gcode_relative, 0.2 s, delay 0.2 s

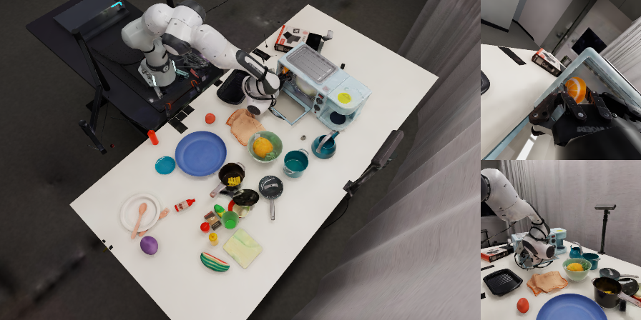R 548 401 127, -18 97 -15, 72 24 65, 42. Camera 1142 -617 1380, -30 34 -89, 74 67 0

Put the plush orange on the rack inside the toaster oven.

G91 G1 X-0.2 Y-0.3 Z-0.1 A0.0 B0.0 C0.0 S2.4
